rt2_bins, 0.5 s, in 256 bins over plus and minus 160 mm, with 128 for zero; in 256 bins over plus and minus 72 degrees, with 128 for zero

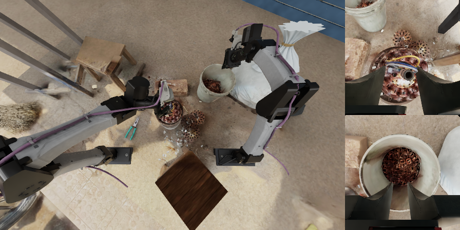R 564 -330 338, 54 8 -84, 14 -99 0, 30. L 261 28 400, 15 -86 -49, -98 -20 5, 60. Camera 97 12 884, 24 0 -97, 1 -100 0

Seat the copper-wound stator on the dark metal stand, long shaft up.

0 128 128 128 128 128 128 166 120 181 144 129 127 128 80
